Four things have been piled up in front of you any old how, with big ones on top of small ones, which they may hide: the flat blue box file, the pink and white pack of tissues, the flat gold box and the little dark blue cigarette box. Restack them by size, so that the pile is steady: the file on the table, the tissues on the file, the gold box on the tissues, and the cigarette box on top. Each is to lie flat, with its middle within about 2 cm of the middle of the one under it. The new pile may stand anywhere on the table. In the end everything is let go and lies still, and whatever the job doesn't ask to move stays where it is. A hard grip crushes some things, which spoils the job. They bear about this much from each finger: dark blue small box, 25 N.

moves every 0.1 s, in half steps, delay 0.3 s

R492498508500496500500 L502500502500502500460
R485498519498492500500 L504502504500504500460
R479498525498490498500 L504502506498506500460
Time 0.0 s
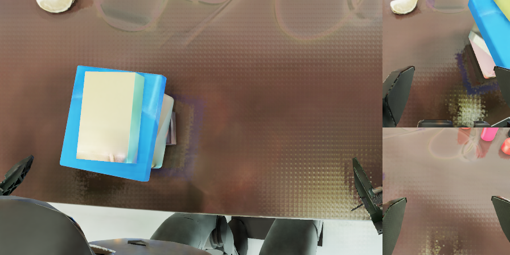C571 R514643256470555578593500537082e514642193 L380649260537558573591495458082e378646199

R479500525496488498500 L506502506498508502460
R477500523496488498500e521480511 L506502506498508502470e492482490
R477500523496488498500e521476511 L506502506500508500487e491480486
R475498523498488502500 L510500506500510498500
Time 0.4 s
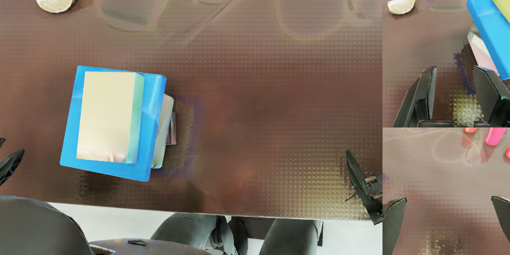C571 R512643260466555576591499541082e516641195 L381649261539558572590494456028e377646199

R479498521498490502500 L506496506502508500500
R481500521498490500500 L506498506500508500500
R481500521496490498500 L506500504500508500500
R479500523496488498500 L508500506500508500500e492482492
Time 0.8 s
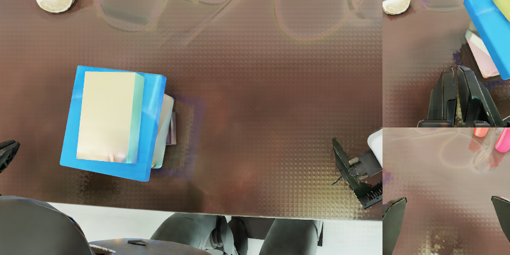C571 R507642264461556573588499548082e519638199 L382650262541559570588494453004e376643198

R479500523496488498500e515480521 L508500506500508500500e492480490
R481500521498490500500e513480515 L510500506500510500500
R477500519498488500500 L508498506502508500500
R473498519500488500500 L506500506500508500500
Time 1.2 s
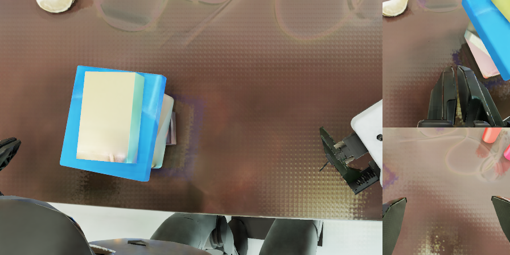C571 R504642268456558569584499554082e521636204 L382651262543560567586494449004e375642198

R473498517500488498500 L506500506498508500500
R473500517498488498500 L508500506498510500500
R481502513498492498500 L506500504500508500500
R478504509498492498500 L506500504500506500500
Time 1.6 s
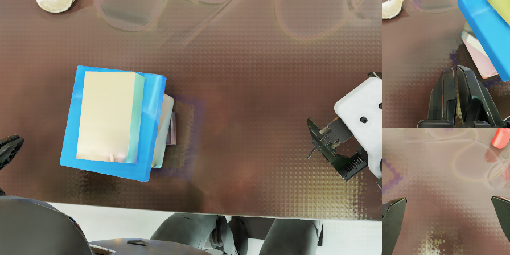C571 R500642271452559565580500560082e523634207 L383651263546560566584495446004e374640197

R474504507498490498500e507486512 L506500506500506500500e494486498
R470504509498488498500e509482514 L508500506500508502500e492484498
R466502510500486498500 L510498506500510500500
R474500509500490500500 L508496506502508500500
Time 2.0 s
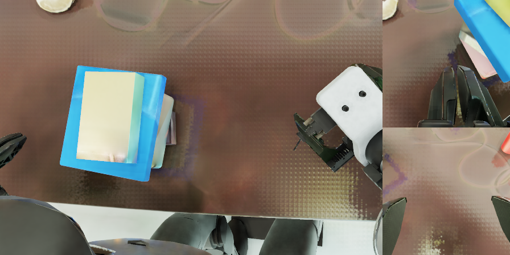C571 R495643273449560562577500564082e523634211 L384651264548560563582494443004e373639198

R476500505500490498500 L506498506500506500500
R474502503500490498500 L506498506500508500500
R470504503500488496500 L506498506500508500500
R468506503500488496500 L506500506500508500500
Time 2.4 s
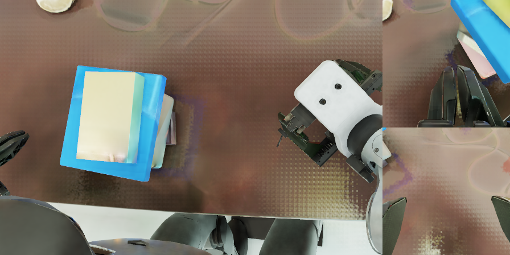C571 R489644274444561556571500570082e524632214 L385652265550561561580495440004e372637199

R466506502500488498500e505488512 L506500506500508500500
R466506502500488498500e505486512 L506498506500508500500
R464504500500486500500 L506498506502508500500
R472502503500490500500 L506498506502506502500
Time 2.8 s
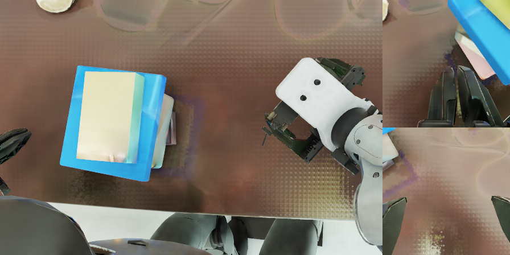C571 R484645275442563552567500574082e524632217 L386652266553561558577494436004e371637200

R474502503502490498500 L504498506500506502500
R470502501502490498500 L504498506500506502500
R468504501500490498500 L504498506500508502500
R466506500500488498500e501488518 L504500506500508502500
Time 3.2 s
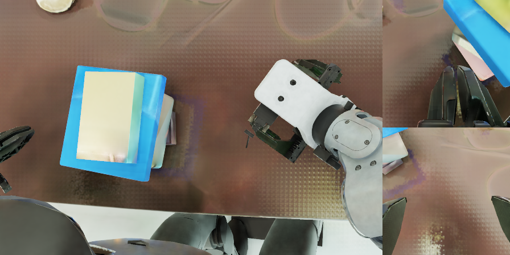C571 R479646274439563548561500579082e524631219 L387652266555561556575494434004e371637201

R468506499500488498500e503484516 L504498508500508502500
R466504498500488500500 L504498508502508500500
R464502502500488500500 L506498506502508500500
R472502501500490498500 L504498506502506502500e494486502
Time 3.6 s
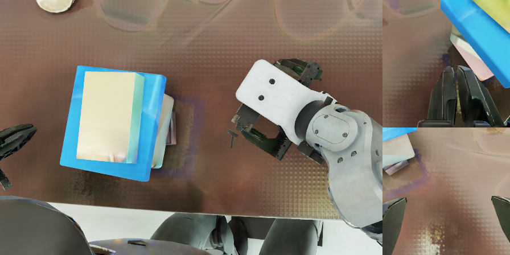C571 R474648274437564543556500583082e524630223 L388652267557562554572494431004e370636202

R474504499500490498500 L504498506500506502500e492484502
R472504497500490498500 L506496506500508500500
R468504495502490498500 L508496508502508500500
R468504493500488498500e497490520 L508498508502508500500
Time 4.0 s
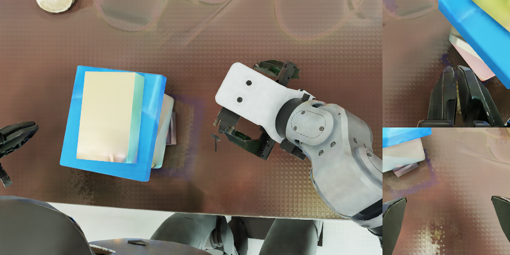C571 R468649273434565537549500587082e523630227 L389653268558563551569494428004e369635203

R468504491500488498500e497486518 L508498508502508500500
R466500494500486500500 L506496506500508500500
R472500497502490500500 L504496506
R474500495502490500500 L504496506502506500500
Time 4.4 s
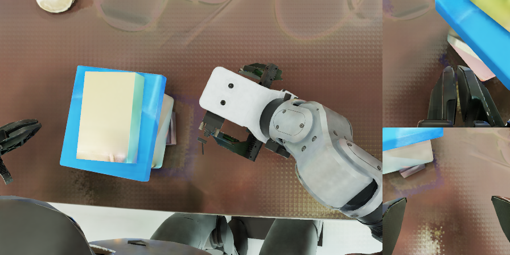C571 R463651272433566533544500590082e521630230 L389654269560563549566494426004e368634204

R474498493502490500500 L506496506502506500500
R471498489502490498500 L506496506502508502500
R469498487502488498500 L506496508500508502500
R469500485502488498500e493488522 L506496508500508500500
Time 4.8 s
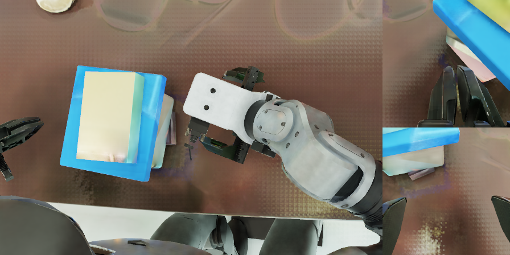C571 R457652271431567527537500593082e520629234 L390654269562564546564494423004e368633206

R471500489502490498500e495484520 L506496508502508500500
R471498487500490500500 L504496506502506500500
R474498491500490500500 L504496506502506502500e494486504
R480498495502492500500 L502496504e494484502
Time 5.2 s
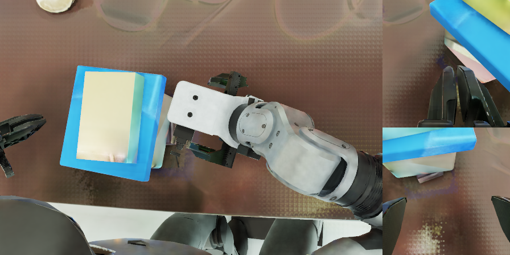C571 R453652268431568523531500595082e518629237 L391654270564564543560493421004e367632207

R484498497502494498500 L504494506502506500500
R484496497502496500500 L506492506
R484494497502494500500e497484512 L506494506
R486496497e500482510 L504494504502504500500
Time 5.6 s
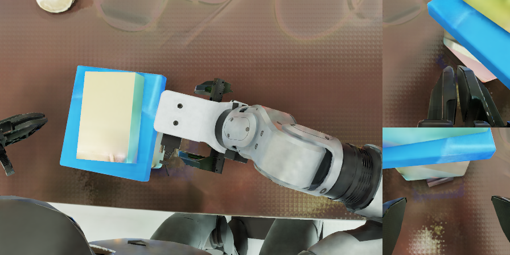C571 R449653266430568519526500597082e516628240 L392655271564565541558494419004e367631208

R486494497502494500500 L504492506
R484494497 L504492506
R486492499504496502500 L504494504502504498500
R488494499502496502500 L504494504
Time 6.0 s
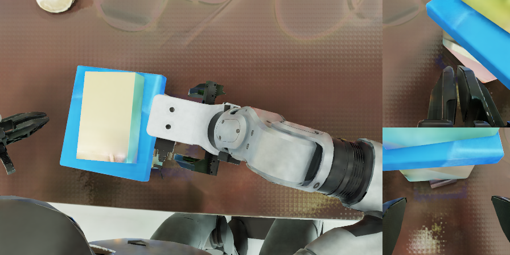C571 R447654264430570516523500597082e515627242 L392655271564565540557494418004e366630209

R490494500 L504492504
R490494500504496500500 L504492504
R492494502 L504492504502504500500
R492494500e498486508 L502494504
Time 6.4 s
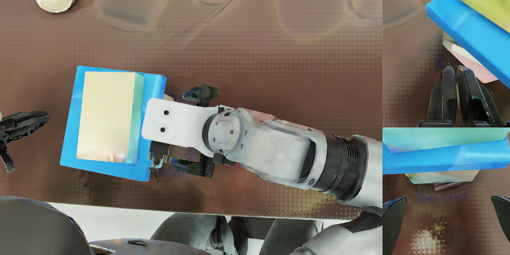C571 R445654263429569514521501598082e515627243 L392655271565565539556493417004e366630209

R490492500502496500500e498486508 L502496504
R488490501
R488492501 L502500502500502500500
R490492500502496502500
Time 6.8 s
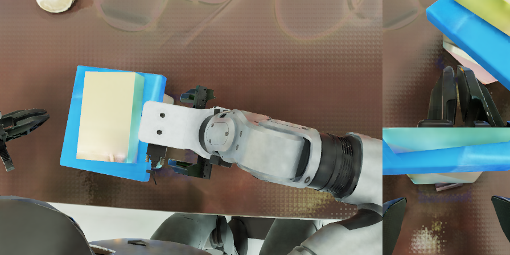C571 R444654263430570514519500598082e514627244 L393654272566565538555494417004e366629210

R490494500
R492494502 L500500502500502500500
R490492502 Le496488500
R494492504 Le498488500
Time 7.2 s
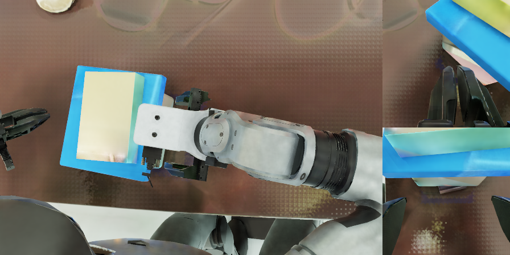C571 R442654262429570511517501599082e513626245 L393654272566565538554494416004e366629210

R494492504
R496492506
R496492506
R498490506
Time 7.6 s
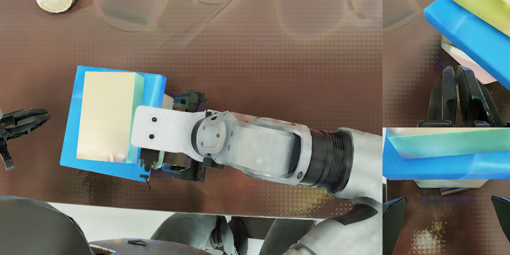C571 R442654262429570511517501599082e512626245 L393654272566565537553494416004e366628210

R498490506
R498492504
R498494502
hold
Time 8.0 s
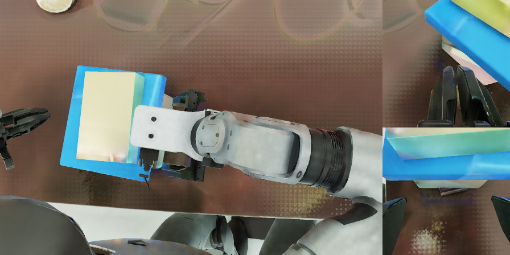C571 R441654262429570512517500599082e512626245 L393654272567565537553494416004e366628210

hold
hold
hold
R498502506 L506500500502502500500
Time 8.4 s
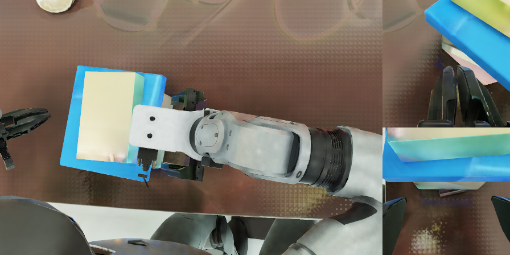C571 R441653262429570512517499599082e512626246 L393654272567565537553493416004e366628210

R496504510502502500500 L510502500
R488514511 L518510499
R482520509 L522518497
R480522507 L524522495
R484522507 L522522495500502498500
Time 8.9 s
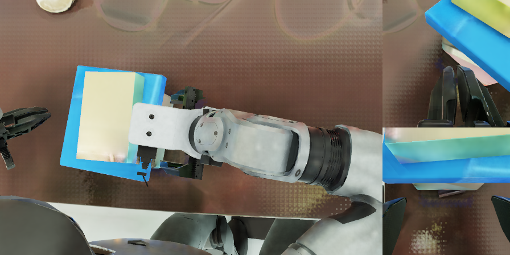C571 R440654263429569512517500599082e511627246 L394654273566565538553495415004e366628210

R490516504 L516514495
R488512505 L518510495
R486510503 L520508495
R486508503 L520508495
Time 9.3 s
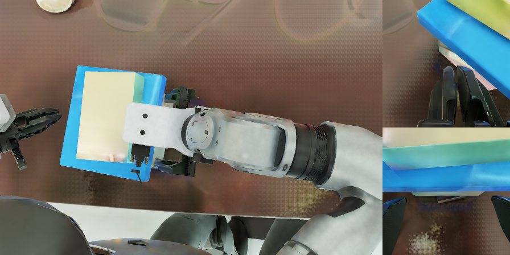C571 R437657264429569513517499598082e509629248 L397657272567564538553495415004e366630210

R490502502502500502500 L518504493498504498500
R490496502 L518502491496506496500
R488490501502498504500 L518500491496506494500
R486488501502498506500 L520498489498508494500
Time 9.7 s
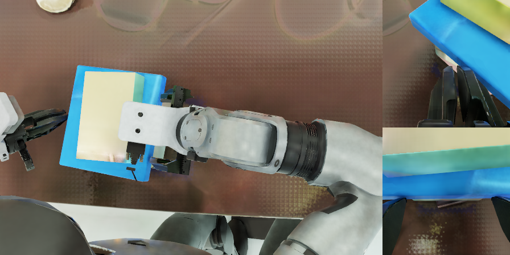C571 R435658264429569513517500598082e507630248 L399658272567564538552496415004e366630210

R486488501502498506500 L519498487498508494500
R488490501502500506500 L519498487498508494500
R488470501502500508500 L518480489498508494500
R486448503504500508500 L518460489498510494500
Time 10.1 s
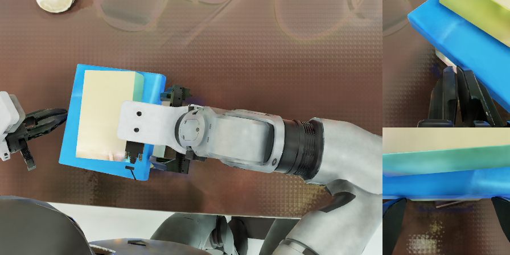C571 R435658265430570513518499598082e506630249 L399658272566564538553495415003e366630210

R486452503504498508500 L518464489498510496500
R486468503502498508500e500484508 L518478489500508496500
R488482501502498508500 L517492487498508494500
R484484501502498510500 L518494489500510494500
